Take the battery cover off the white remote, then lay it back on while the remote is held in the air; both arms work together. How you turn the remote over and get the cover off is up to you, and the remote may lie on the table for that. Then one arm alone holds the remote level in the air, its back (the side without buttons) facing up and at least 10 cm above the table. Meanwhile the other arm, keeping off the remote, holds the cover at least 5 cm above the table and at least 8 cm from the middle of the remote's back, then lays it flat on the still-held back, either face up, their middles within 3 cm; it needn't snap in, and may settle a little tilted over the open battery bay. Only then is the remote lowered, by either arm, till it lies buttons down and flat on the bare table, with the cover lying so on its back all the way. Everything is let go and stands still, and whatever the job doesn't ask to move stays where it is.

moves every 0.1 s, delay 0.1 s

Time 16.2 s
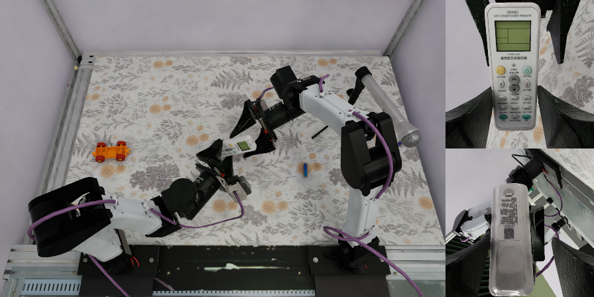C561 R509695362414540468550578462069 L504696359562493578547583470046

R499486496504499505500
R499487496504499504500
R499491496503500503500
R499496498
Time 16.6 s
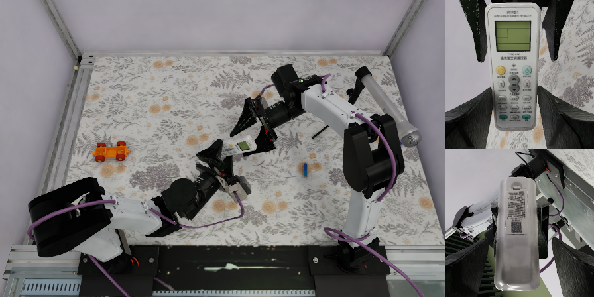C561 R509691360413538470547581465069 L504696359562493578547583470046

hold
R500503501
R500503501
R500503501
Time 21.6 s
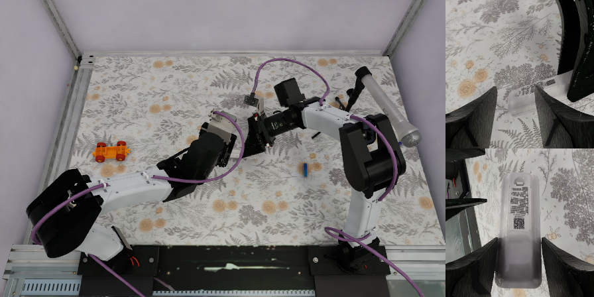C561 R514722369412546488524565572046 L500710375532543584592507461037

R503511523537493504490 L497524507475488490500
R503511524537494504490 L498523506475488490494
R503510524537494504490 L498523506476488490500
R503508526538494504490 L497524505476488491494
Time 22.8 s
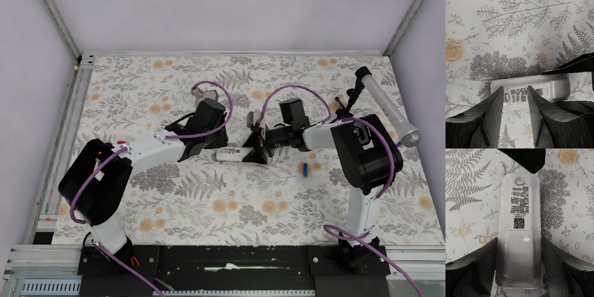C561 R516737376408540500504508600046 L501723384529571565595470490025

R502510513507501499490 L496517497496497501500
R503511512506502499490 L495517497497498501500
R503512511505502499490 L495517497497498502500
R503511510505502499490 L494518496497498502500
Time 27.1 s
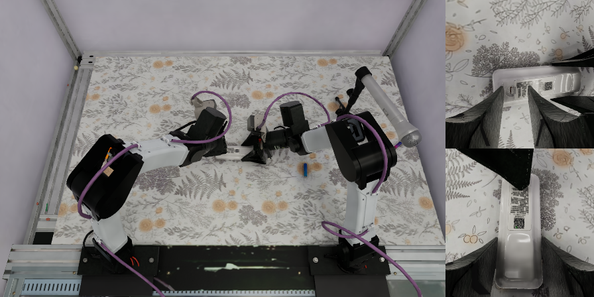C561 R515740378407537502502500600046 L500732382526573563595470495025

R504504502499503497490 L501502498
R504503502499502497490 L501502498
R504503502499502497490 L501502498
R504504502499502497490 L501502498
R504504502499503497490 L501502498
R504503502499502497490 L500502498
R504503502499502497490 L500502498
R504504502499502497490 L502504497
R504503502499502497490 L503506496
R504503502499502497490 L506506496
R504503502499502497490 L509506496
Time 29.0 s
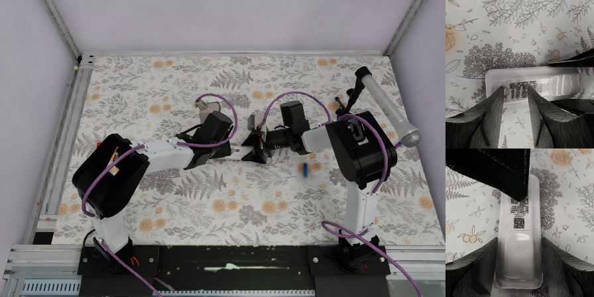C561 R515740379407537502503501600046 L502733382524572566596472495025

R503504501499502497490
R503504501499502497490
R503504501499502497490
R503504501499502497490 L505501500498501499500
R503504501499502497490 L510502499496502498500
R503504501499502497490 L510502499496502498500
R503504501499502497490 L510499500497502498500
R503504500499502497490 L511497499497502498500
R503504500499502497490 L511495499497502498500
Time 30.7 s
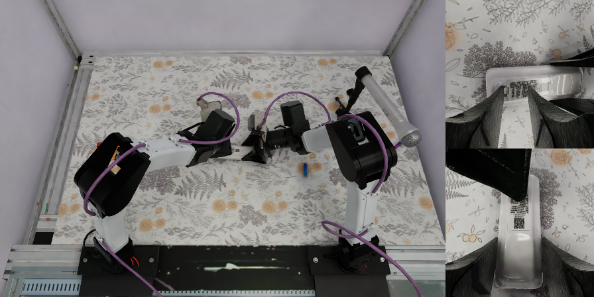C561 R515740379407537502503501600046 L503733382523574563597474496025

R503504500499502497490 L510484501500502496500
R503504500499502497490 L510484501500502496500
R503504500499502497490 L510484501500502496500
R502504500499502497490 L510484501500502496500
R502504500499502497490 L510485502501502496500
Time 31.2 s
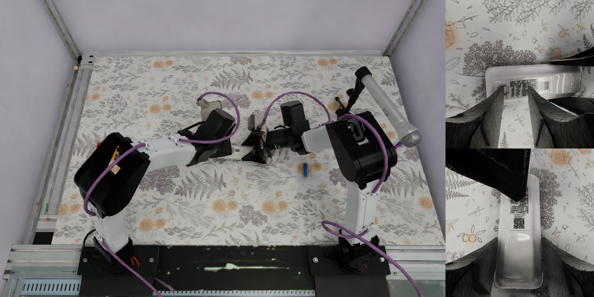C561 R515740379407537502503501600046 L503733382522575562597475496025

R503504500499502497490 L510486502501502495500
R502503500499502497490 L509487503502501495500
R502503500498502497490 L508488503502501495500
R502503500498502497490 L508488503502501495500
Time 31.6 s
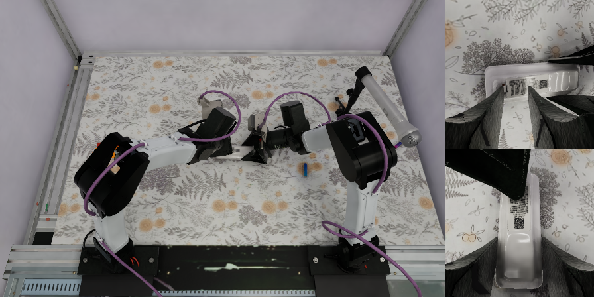C561 R515740379407537502503500600046 L503732381522576561597475496025

R502503500498502497490 L508489503502501495500
R502503500498502497490 L508490503502501496500
R502503500498502497490 L508492503502501496500
R502503500498502497490 L507494503502501497500
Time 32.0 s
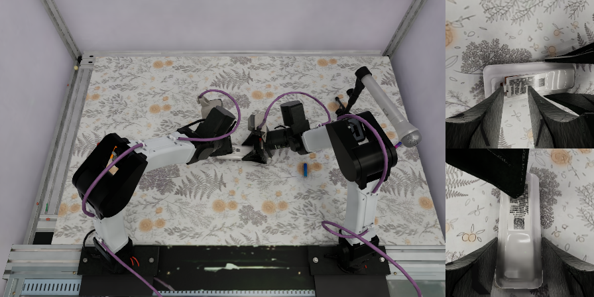C561 R515740379407537503503500600046 L503730381524575562596474495025

R502503500498502497490 L506495503502500497500
R501503500498502497490 L506496503502500497500
R501503500498502497490 L505497503502500497500
R501503499498502497490 L505497503
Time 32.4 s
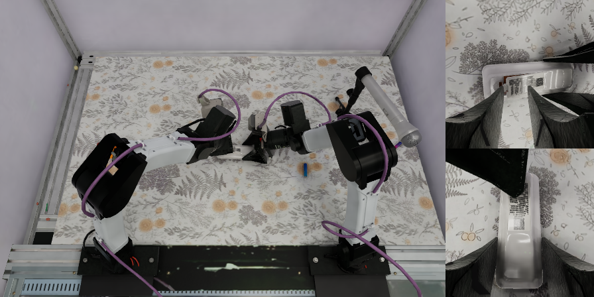C561 R516740379407537503503500600046 L504730382524575562596473495025

R501503499498502497490 L504498502
R500503499498501498490 L503498502
R499503498498501498490 L503499501
R499503498
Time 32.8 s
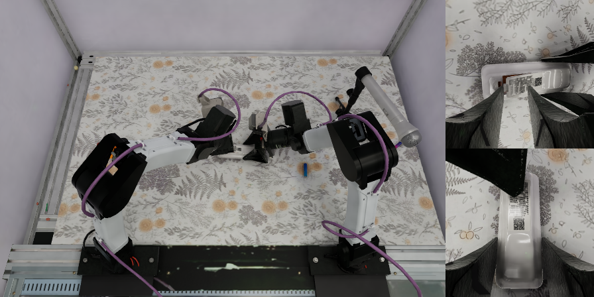C561 R516740380407538504504500600046 L504729382525574563596472495025

R498503497
R498503497
R498503497 L501500500500500500532
R498503497 L501500500500500500532
R498503497 L498502500500500502523
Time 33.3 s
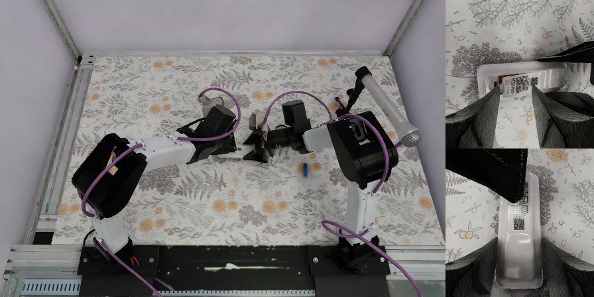C561 R516740380407538504504500600046 L508728382531572562594467492056

R498503497 L488506501500498506500
R498503497 L487507501500498506500
R498503497 L488506501500498506500
R498503497 L488506501500498506500
R498503497 L487505501500498505500
R498503497 L486503501500498505500
R498503497 L485499500499498505500
R498503497 L483495500499498505500
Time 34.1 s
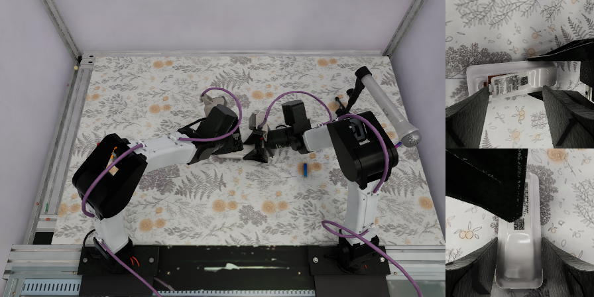C561 R516740380407538504504500600046 L508727382531572562594466492057

R498503497 L482493500501501505500
R498503497 L482493500502504504500
R498503497 L482501499504511505500
R498503497 L481509499506516506500
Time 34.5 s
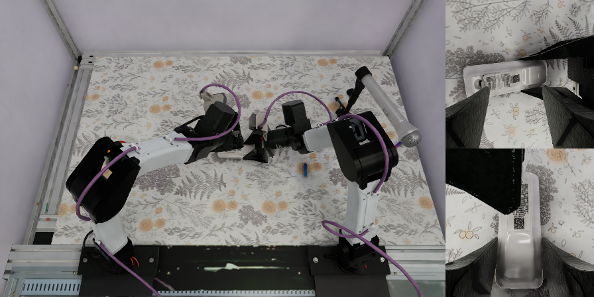C561 R516740380407538504504500600046 L509721382536568564592464487057

R498503497 L480517497508520506500
R498503497 L480521494508523507500
R498503497 L483519495509525506494
R498503497 L486516496511526505494
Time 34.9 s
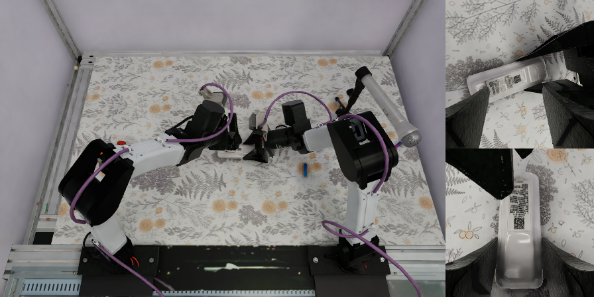C561 R516740380407538504504500600046 L507721383551561561586466463054

R498503497 L487515495511526504493
R498503497 L488516493511526504500
R498503497 L488516493511526503500
R498503497 L488517493511526503500
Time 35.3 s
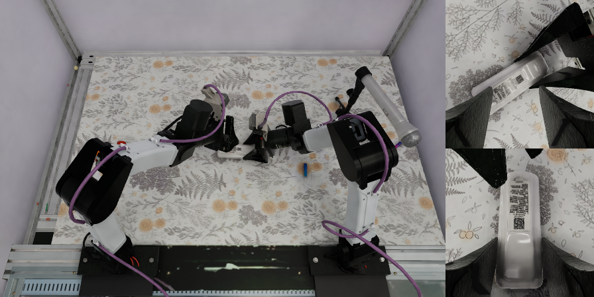C561 R516740380407538504504500600046 L506720383566552554574470439050

R498503497 L488520492511527503495
R498503497 L488524491510527503495
R498503497 L489529489509527504495
R498503497 L488534488508527505500
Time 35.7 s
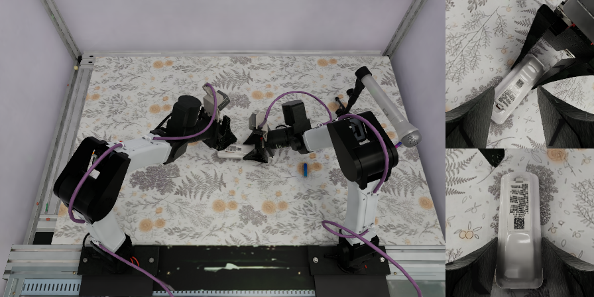C561 R516740380407538504504500600046 L506718384579542544556480420045

R498503497 L488537486507527505500
R498503497 L489535487507527504500
R498503497 L489532488507527503495
R498503497 L491529490508527502495
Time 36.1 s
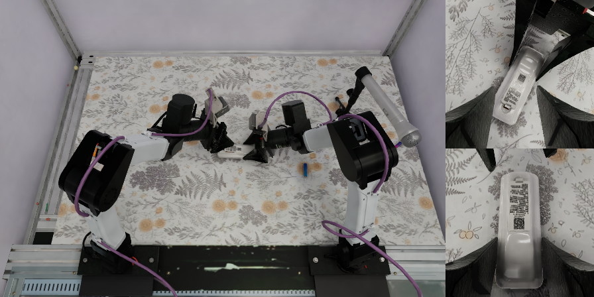C561 R516740380407538504504500600046 L505722383587540530537488408043

R498503497 L492525491509527501494
R498503497 L491525490508527502500
R498503497 L490528488506527502500
R498503497 L489530486505527502500
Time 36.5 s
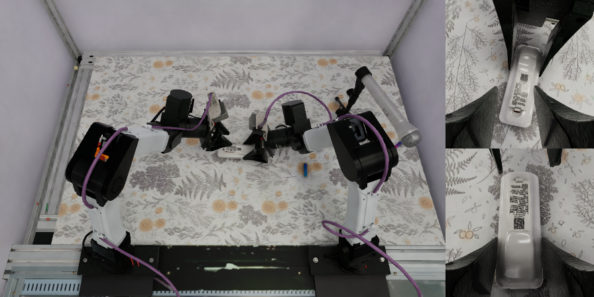C561 R516740380407538504504500600046 L506722384593534511510505401038

R498503497 L488530485500520503500
R498503497 L487529483496513504500
R498503497 L487527482493507504500
R498503497 L487525485491504504500
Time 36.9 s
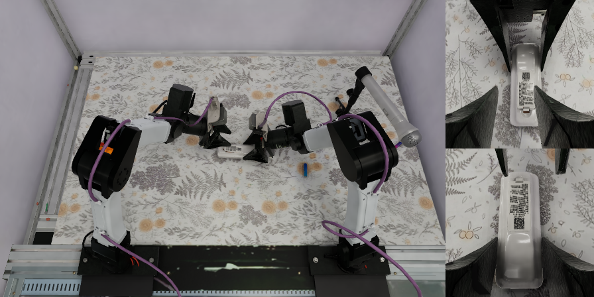C561 R516740380407538504504500600046 L506724384594534501497512401038

R498503497 L488524488491502503500
R498503497 L488524489490501503500
R498503497 L489522490491500503500
R498503497 L492517491492500503500
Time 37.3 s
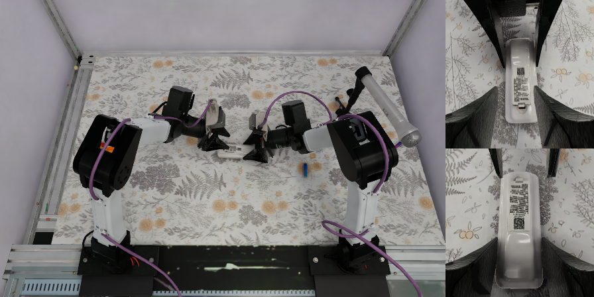C561 R516740380407538504504500600046 L504727383594535499496508400038

R498503497 L495510491494500502500
R498503497 L497506493496500501500
R498503497 L498504495
R498503497 L499503497
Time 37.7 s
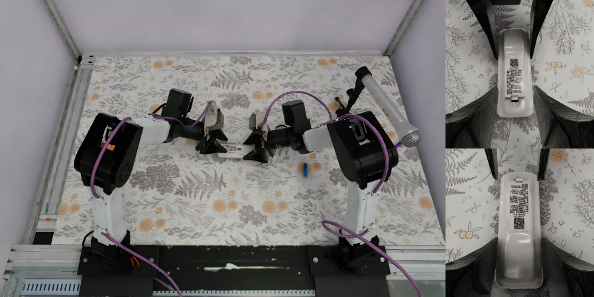C561 R516740380407538504504500600046 L503729381593536497495504400038

R498503497 L499503497
R498503497 L499502498
R498503497
R498503497
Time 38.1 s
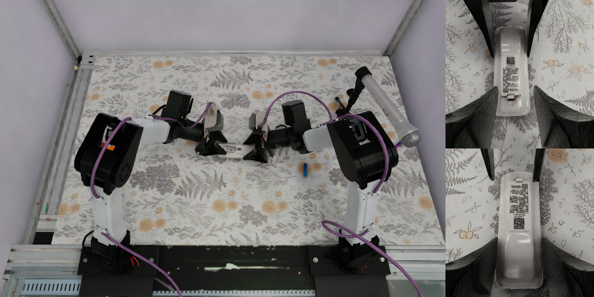C561 R516740380407538504504500600046 L503730380593537497495503400038

R498503497
R498503497 L500499502
R498503497 L500499502
R498503497 L500499502
R498503497 L501499501
R498503497
R498503497 L503501503501499501500
R498503497 L505503504502499503500
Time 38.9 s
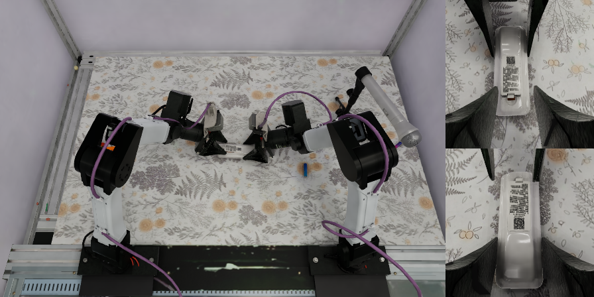C561 R516740380407538504504500600046 L503729381593536497496503400038

R498503497 L505504503502499503500
R498503497 L506506504502499504500
R498503497 L506507506502498504500
R498503497 L506508506502498504500
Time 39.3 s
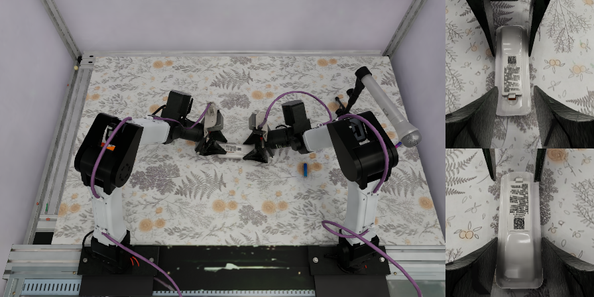C561 R516740380407538504504500600046 L503730381593537497496503400038

R498503497 L506508506503499503500
R498503497 L505505506503499503500
R498503497 L504503506503499502500
R498503497 L504501506503499502500
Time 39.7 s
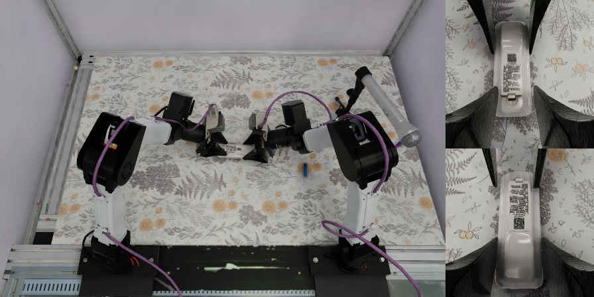C561 R516740380407538504504500600046 L503732381592538498496502400038

R498503497 L504501505503499502500
R498503497 L504501505503499502500
R498503497 L504501505503499502500
R498503497 L504501504502499502500
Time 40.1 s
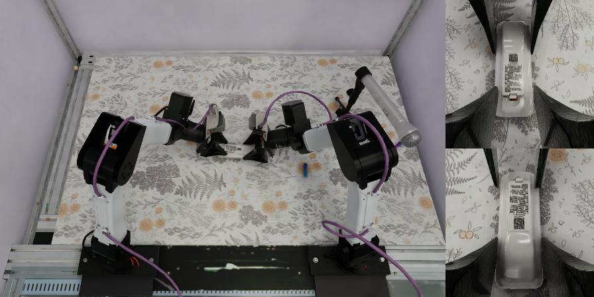C561 R516740380407538504504500600046 L504732381592539499497504400038

R498503497 L503500504
R498503497 L502499504
R498503497 L501497504
R498503497 L501497503
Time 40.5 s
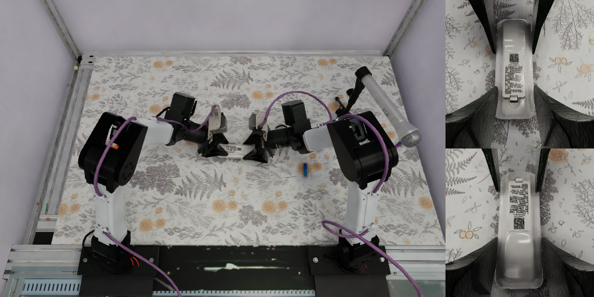C561 R516740380407538504504500600046 L504733382592540499497505400038

R498503497 L501497502
R498503497
R498503497
R498503497
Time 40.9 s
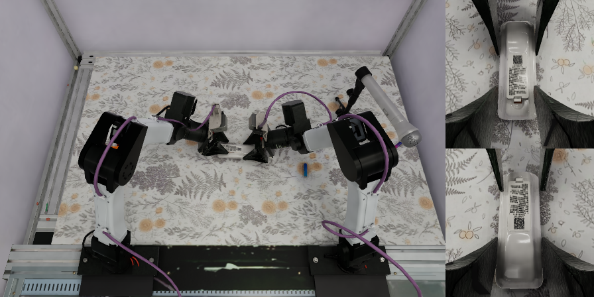C561 R516740380407538504504500600046 L504732383592540500498505400038

R498503497
R498503497
R498503497 L500500499500500500476
R498503497 L500500499500500500476
R498503497 L500500499500501500483
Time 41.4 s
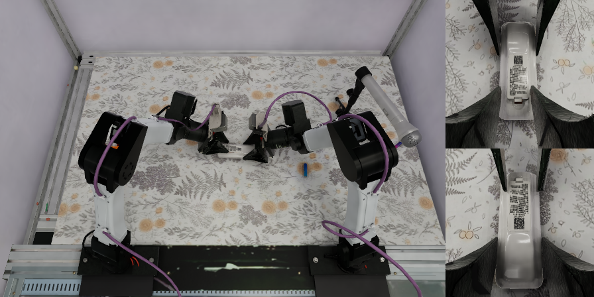C561 R516740380407538504504500600046 L504732382592540500498504400022

R498503496 L500500500501501500492
R498503496 L500500500501501500492
R498503496 L500500500501500500492
R498503496 L500497500
R498503496 L500495500
R498503496 L498485500
R498503496 L496475500
R498497496 L492461500
R498492496 L489448500
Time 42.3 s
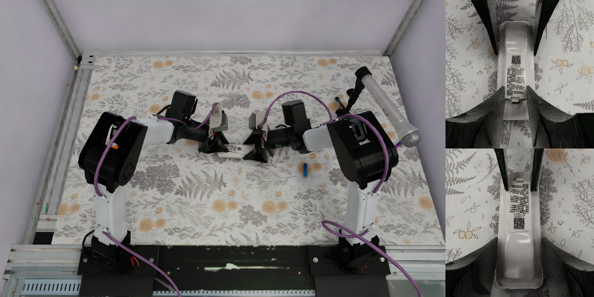C561 R516740380408538504504500600046 L504730382591542499498503400022

R498488496 L488443499
R498474497 L484438499
R498459496 L481440495
R497445495 L479436492497502499490
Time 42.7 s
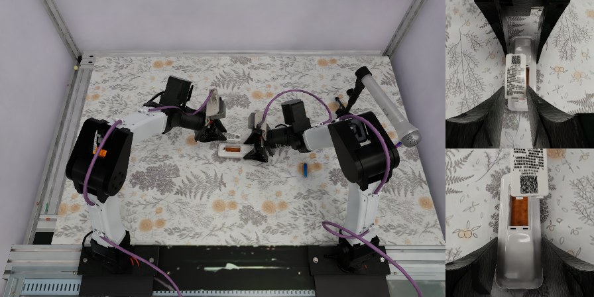C561 R518739380410543506508502600046 L502715385591541502499507400022

R494432495500497503490 L478431490497502499490
R489421497502495507490 L478429488497503498490
R486429497504493510490 L483451484496503499490
R485428495504492511490 L482452483495503499490
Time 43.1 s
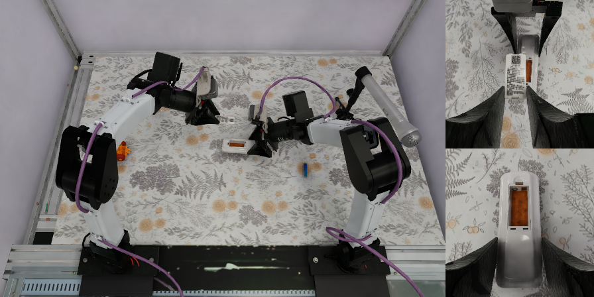C561 R520729382413549509512504599046 L497694387591541503499510401022

R486436491503492511490 L484463482494502499490
R486436492503492511490 L485462485495502499490
R485440493505492512490 L489473487496502498490
R485446494506492512490 L493484486496502498490
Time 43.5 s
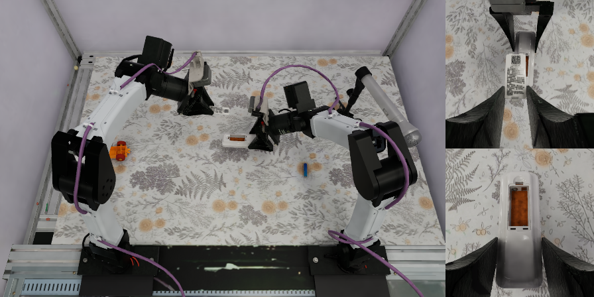C561 R520723381414551508513506599046 L493685386591542502498508400022

R485454493506492512490 L496492487496502498490
R485457494506492512490 L496494489497501497490
R484456495507492513490 L497493491498501497490
R484455496508492513490 L497493492498501497490
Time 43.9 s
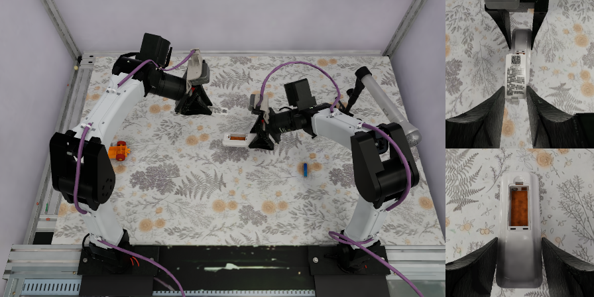C561 R520722380415551507513508599046 L493685385591542500497506400022

R484457496507492513490 L497493492499501497490
R485464495505492512490 L498494494
R487477493502492510490 L499496495
R490490491499493508490 L500501497
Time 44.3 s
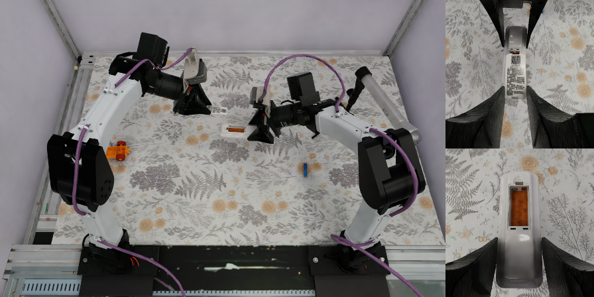C561 R518712382411545509510500599046 L492682383592539500497506400022

R493497491498495505490 L500505498
R495500493498496504490 L500507500
R497502495498498502490 L500505501
R498504496 L500503502
